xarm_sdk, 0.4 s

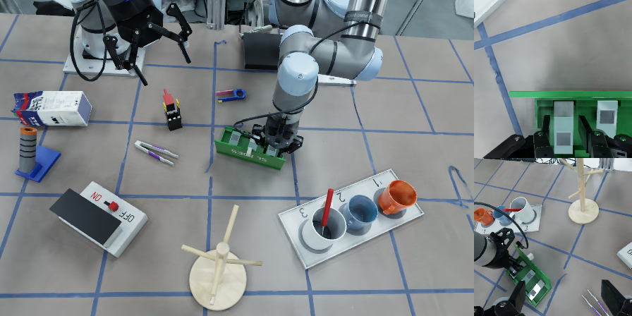R 441 -90 336, 39 43 -82, 44 -87 -25, 88. L 426 168 38, 0 0 -100, -29 -96 0, 36. Camera 881 -1 772, -51 8 -86, 2 100 8
right.set_servo_cartesian([440.7, -89.7, 336.1, -163.1, -31.4, 17.7])
right.set_gripper_position(850)
left.set_servo_cartesian([425.8, 167.8, 38.1, -179.9, -0.1, -16.7])
left.set_gripper_position(348)

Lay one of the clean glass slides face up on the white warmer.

right.set_servo_cartesian([440.7, -89.8, 336.1, -163.1, -31.4, 17.7])
left.set_servo_cartesian([424.7, 167.5, 26.6, -179.9, 0.1, -16.7])
left.set_gripper_position(346)
